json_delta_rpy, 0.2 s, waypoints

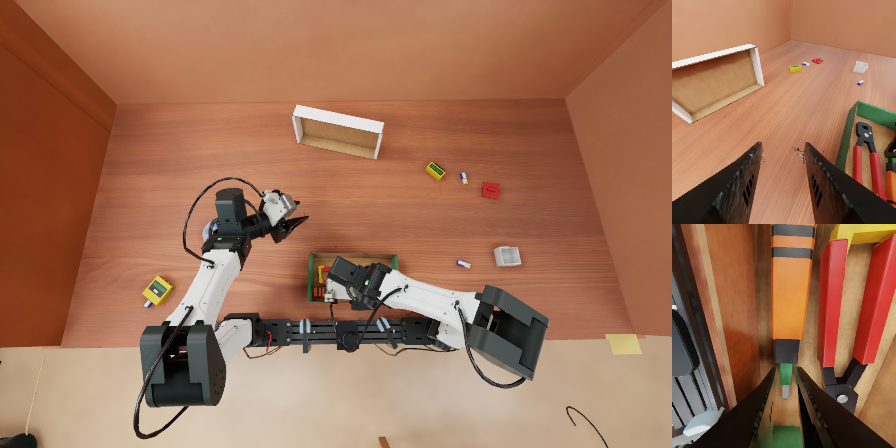R 104 -37 21, 0 9 -100, 100 -1 0, 21. L 303 119 146, 45 -78 -43, -87 -50 0, 44. Camera 39 25 878, 30 0 -95, -1 -100 0

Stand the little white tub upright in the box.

{"right": {"position": {"x": 1.5, "y": 2.7, "z": 10.7}, "rotation": {"roll": -0.4, "pitch": 0.0, "yaw": 0.4}, "grip": 0.21}, "left": {"position": {"x": 0.2, "y": 0.0, "z": 0.4}, "rotation": {"roll": -0.1, "pitch": -0.6, "yaw": 0.0}}}
